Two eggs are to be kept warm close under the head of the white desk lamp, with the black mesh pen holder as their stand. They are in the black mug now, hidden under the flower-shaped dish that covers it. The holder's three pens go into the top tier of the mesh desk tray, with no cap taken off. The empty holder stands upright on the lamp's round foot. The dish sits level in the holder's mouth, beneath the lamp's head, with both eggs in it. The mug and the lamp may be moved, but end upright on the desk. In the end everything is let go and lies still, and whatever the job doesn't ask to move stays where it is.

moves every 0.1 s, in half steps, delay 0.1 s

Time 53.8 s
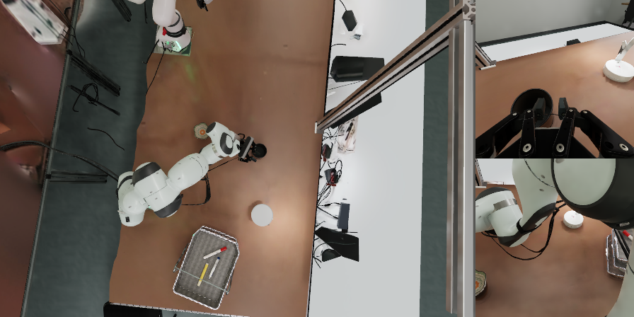C584 R530858288569563465455500411025e426732244

R504506499
R502504500
R502504500500498500475
R502502502500498500475
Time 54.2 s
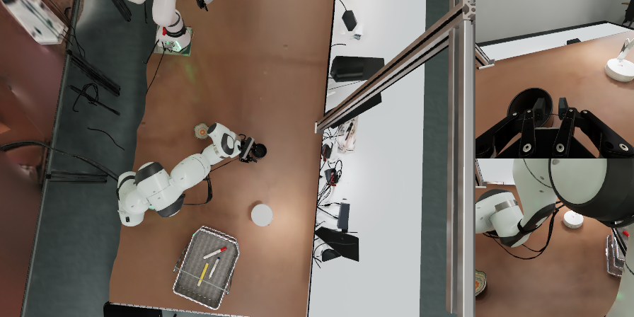C584 R531860287569563465455500411024e427733244

R500500502500500500476
R500500500500500500483
R500500500500500500490
R500500500500500500494
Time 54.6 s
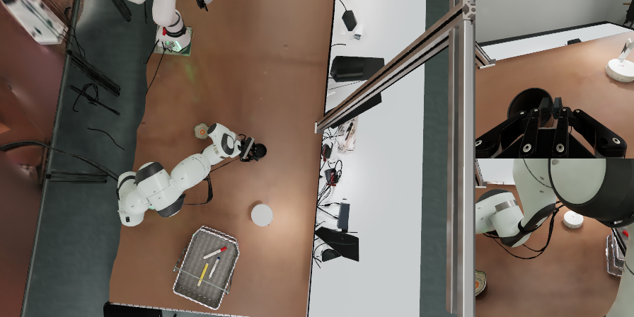C584 R531860288569563465455500410006e427733244

R500476500500500500494
R500450500500500500494
R498430500
R493434497
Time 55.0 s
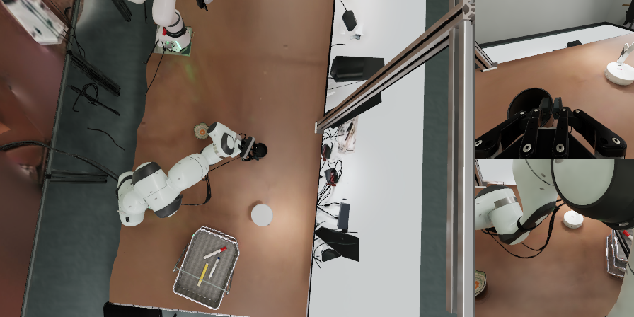C584 R532854288570563465455500411006e425731244

R493470497
R498492498
R498506500
hold
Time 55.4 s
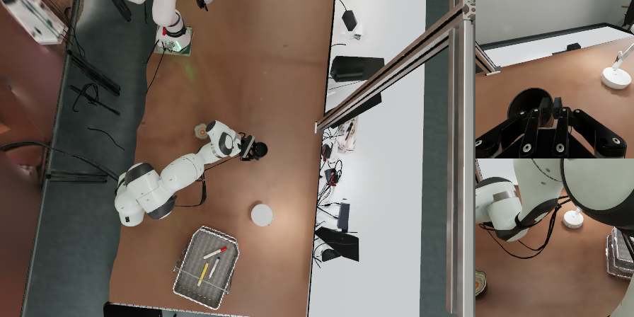C584 R531848288569563465455499411006e420728243

hold
hold
hold
hold
R492498471500510500494
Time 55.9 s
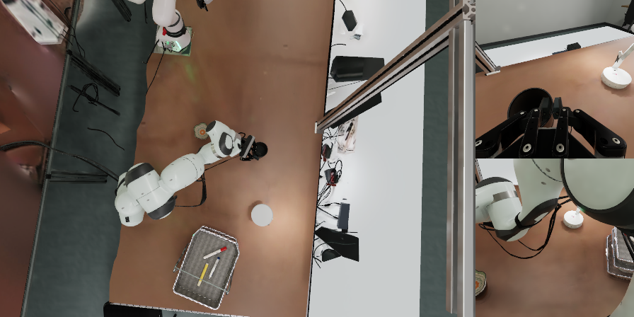C584 R531848288569563465455500411006e420728243

R484498442500522500494
R477498427498526500494
R476498435500524500494
R476500435500524500494
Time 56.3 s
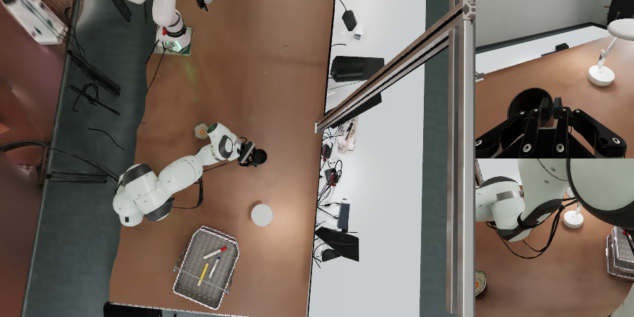C584 R528848276564563455443500418006e419726242

R478500433500524500494
R478498435500524500494
R477498437500524500494
R476498433500524500494
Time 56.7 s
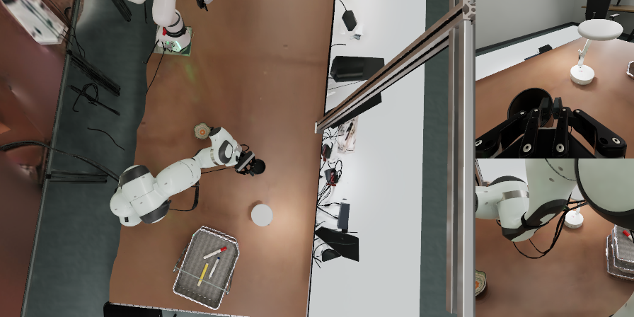C584 R524848263555563445429500429006e416725240

R476500433500524500494
R478500435500524500494
R478498435500524500494
R476498435500524500494
